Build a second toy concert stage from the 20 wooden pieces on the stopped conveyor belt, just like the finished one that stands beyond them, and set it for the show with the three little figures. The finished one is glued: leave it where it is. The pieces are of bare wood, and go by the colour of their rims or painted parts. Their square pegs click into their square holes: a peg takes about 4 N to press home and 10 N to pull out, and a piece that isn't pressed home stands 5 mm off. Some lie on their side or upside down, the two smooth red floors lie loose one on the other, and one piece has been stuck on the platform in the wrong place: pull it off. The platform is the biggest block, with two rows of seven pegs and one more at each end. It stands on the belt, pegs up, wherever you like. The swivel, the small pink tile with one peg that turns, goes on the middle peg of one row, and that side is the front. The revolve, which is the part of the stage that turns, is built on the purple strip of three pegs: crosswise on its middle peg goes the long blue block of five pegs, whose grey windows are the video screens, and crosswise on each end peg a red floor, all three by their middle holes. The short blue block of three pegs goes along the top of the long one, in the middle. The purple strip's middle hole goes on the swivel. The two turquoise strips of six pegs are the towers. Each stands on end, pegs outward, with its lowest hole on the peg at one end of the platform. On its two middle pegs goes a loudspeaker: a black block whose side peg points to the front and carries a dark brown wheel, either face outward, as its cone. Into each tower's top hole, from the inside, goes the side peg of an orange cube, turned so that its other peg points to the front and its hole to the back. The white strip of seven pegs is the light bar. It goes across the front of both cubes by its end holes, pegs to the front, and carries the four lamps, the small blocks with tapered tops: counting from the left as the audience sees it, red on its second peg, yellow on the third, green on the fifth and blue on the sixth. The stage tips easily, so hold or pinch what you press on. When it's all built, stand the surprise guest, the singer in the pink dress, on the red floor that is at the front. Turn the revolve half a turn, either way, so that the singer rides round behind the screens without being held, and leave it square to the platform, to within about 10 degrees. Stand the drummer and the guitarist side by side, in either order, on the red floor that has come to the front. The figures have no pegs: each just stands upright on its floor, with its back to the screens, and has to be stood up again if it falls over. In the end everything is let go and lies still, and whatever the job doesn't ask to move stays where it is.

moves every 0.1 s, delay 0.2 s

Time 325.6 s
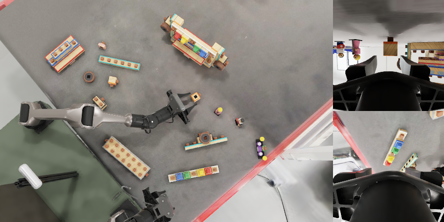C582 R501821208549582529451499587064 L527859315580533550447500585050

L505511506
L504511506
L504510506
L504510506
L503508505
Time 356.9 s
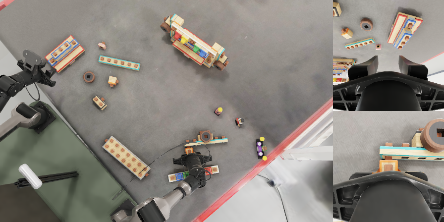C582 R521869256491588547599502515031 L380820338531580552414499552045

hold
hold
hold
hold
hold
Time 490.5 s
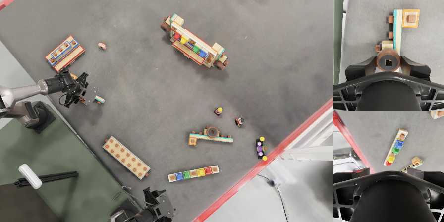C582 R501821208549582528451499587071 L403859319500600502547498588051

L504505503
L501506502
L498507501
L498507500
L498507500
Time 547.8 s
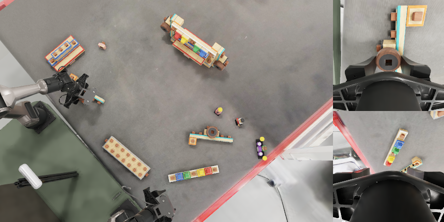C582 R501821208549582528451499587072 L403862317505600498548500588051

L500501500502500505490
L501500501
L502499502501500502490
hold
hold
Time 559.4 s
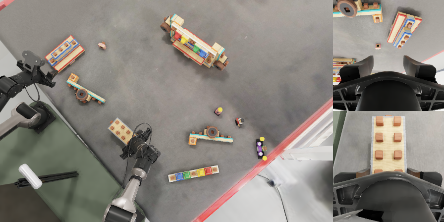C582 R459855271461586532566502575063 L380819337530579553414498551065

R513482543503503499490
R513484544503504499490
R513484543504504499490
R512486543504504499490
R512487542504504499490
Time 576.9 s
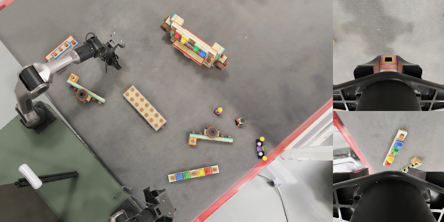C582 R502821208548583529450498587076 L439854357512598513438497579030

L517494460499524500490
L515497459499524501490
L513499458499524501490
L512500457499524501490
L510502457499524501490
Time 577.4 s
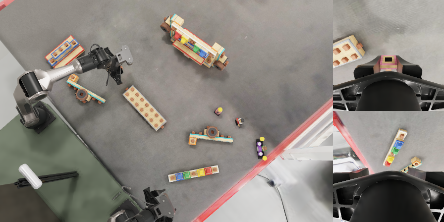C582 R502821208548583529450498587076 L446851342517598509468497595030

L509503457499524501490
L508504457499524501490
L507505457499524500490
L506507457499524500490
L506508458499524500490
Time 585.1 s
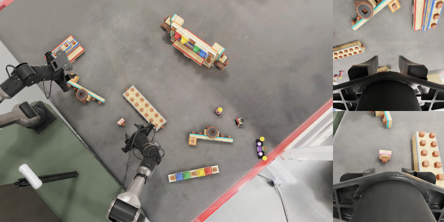C582 R457856279452572551569495572049 L402818335540586533450491586044

R479482509505500510500 L468501514502477494500
R482478504505498507500 L479502512502484497500
R484477501505497506500 L482503512502485497500
R484477501505497506500 L484503511502486497500
R483477500505496507500 L484504511501486497500
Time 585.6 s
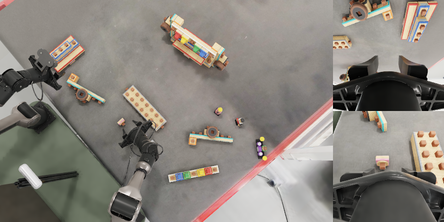C582 R455859283452569554574499567049 L390818336537583543429495570044

R484478499504496506500 L487503512502489498500
R487483498503496505500 L490503512502491499500
R491490498502497503500 L492503511502492499500
R495495499 L493503511502492499500
R498498500 L493503511502493499500
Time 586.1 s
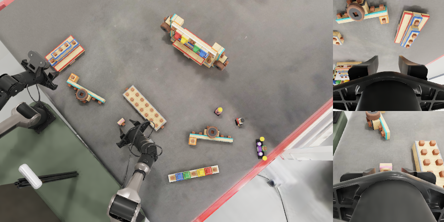C582 R451854283447565555572500569049 L384819335534581548420499560044

L493503512502493499500
L494503512502493500500
L497502512502494500500
L499500513502496500500
L501500513
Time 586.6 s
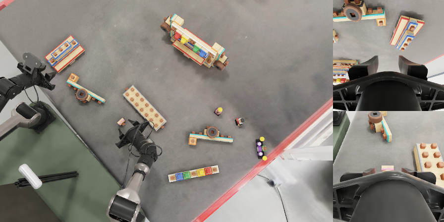C582 R451853283446564555572501570049 L380820335531580550415500552044

L502500512
L503500512
L504500512
L503499510
L501500508
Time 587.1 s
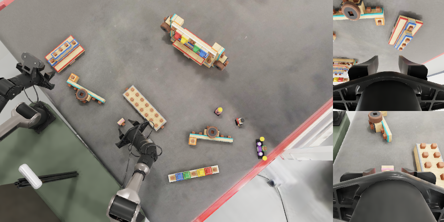C582 R451853283446564555572501570049 L380820336532579552414500552044

L500500505
L500500503
hold
hold
hold
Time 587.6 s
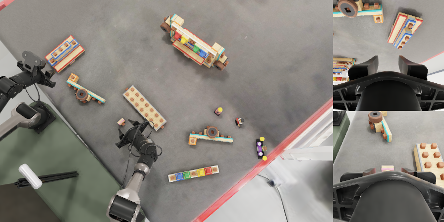C582 R451853283446564555572501570049 L380820337531579553414499551044

hold
R498508501
R496516503499501501500
R495523505
R495527504
R496524503
R497520503
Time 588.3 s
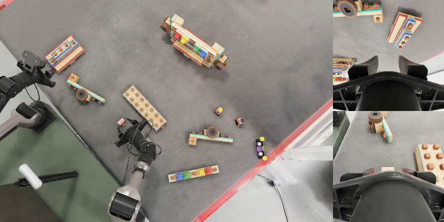C582 R448857285446563555572501570049 L380820337531579553414499551044

R498517502
R498516501
R498514500
R498513500
R498513500
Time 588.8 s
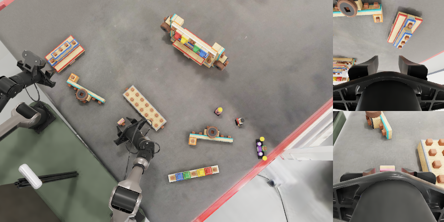C582 R447862287446563556572501569049 L380820337531579553414499551044

R498512500
R498510499
R499507499
R500505498
R500504498
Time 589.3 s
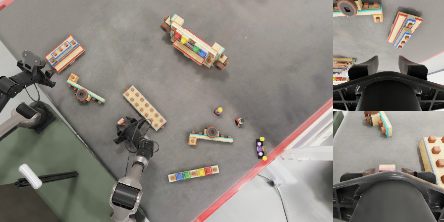C582 R446865288446564555573501569049 L380820337531579553414499551044

R500504498
R500504498
R500504498
R500503498
R500502498
hold
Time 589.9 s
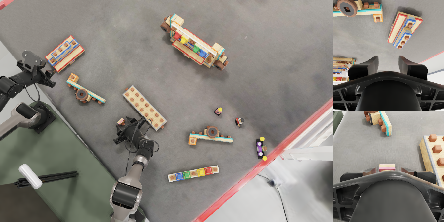C582 R446866288447564555573502569049 L380820337531579553414499551044

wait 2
R500501499500500500468
R500500499500500500468
R500500500500500500482
R500500500500500500488
R500500500500500500488
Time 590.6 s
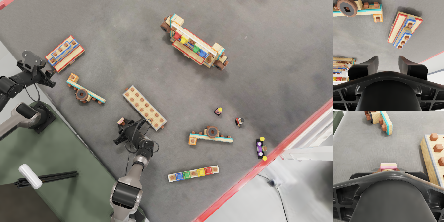C582 R446866287446564555572502569030 L380820337531579553414499551044

R500500500500500500488
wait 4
R500492500
R500483500
R500475500501497497490
R499467502502495493490
R499468502503490488490
R499473501503488485490
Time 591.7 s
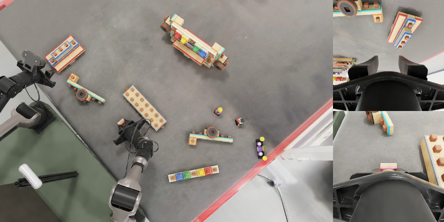C582 R447862286448567553571500570030 L380820337531579553414499551044

R501479500502487483490
R503482500502487481490
R506484501502487480490
R508485502503488480490
R511487504503488480490
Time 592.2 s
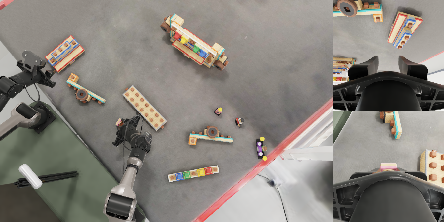C582 R447856284455579542550484585030 L380820337531579553414499551044

R513487505503488479490
R515487506503489479490
R516487508504489478490
R518488509505489478490
R519487511505489478490
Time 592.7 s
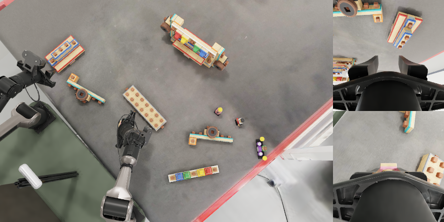C582 R450855282467589532528477593030 L380820337531579553414499551044

R520487513506489478490
R521488514506488477490
R521488515506488477490
R522488517506488476490
R522488519506488476490
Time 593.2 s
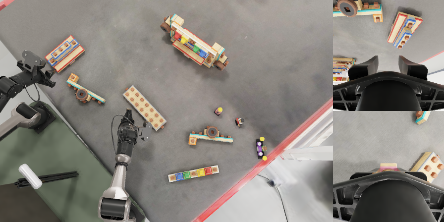C582 R455854282486595526503474597030 L380820337531579553414499551044

R522489520506487476490
R522489522507487477490
R521489523507486477490
R519488525507486477490
R517487528508485476490
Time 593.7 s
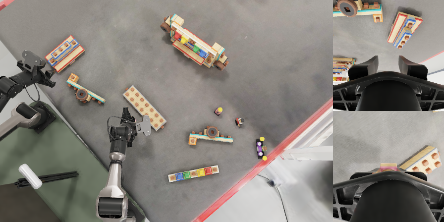C582 R462853284508597525479477595030 L380820337531579553414499551044

R516486529509484476490
R514485531509483477490
R512485532508483477490
R510487531508482477490
R507487532508482477490
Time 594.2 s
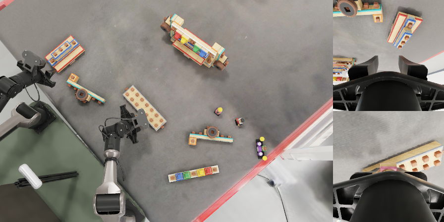C582 R468853288529592528456486589030 L380820337531579553414499551044

R505487533508482478490
R503490529507483480490
R502493526506484483490
R500495522505487488490
R499496518505490492490
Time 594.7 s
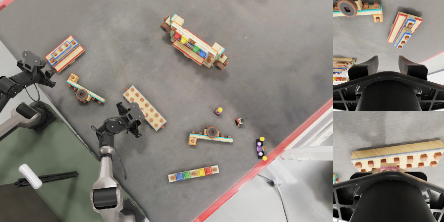C582 R470853295544582536439498579030 L380820337531579553414499551044

R499496516505492494490
R499497515505493495490
R499497515505493495490
R499494514505493495490
R499491514506493496490
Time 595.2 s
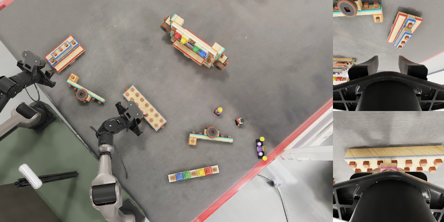C582 R470856296546580538436501577030 L380820337531579553414499551044

R499489514506494496490
R498488514505494497490
R498488513505494497490
R499488513505494497490
R499489512504495497490
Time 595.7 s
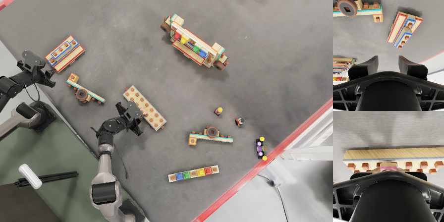C582 R470857297546579539435501576030 L380820337531579553414499551044

R499491508503496497490
R500493505502498498490
R500494503
R500496502
R500497501
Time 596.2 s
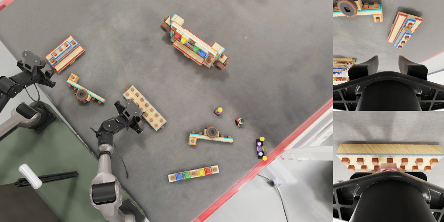C582 R470856299547577544431501572030 L380820337531579553414499551044

R500497501
hold
hold
hold
hold
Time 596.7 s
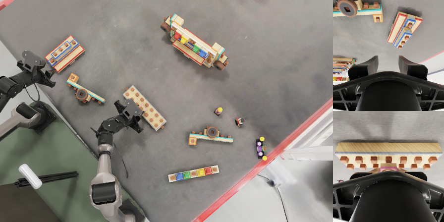C582 R470855300547577544431500572030 L380820337531579553414499551044

R499503498
R498507497500501500490
R500508497
R502510496
R502511496
R502511496
R501511497
R499512498
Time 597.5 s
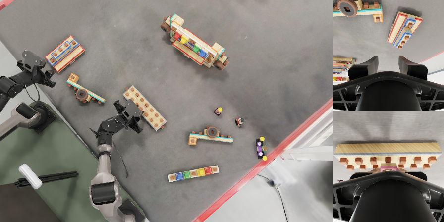C582 R470855300547576545432499573030 L380820337531579553414499551044

R501511499
R502511500
R502510502
R503509503
R503508504
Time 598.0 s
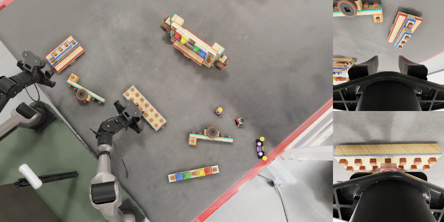C582 R469856300547576545432499573030 L380820337531579553414499551044

R504508504
R502509500
R501509496
R501509496
R501509496
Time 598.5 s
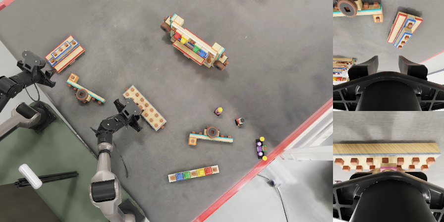C582 R469856302547576546431499573030 L380820337531579553414499551044

R501509496
R501509496
R501509496
R501508497
R501506498
R501504498
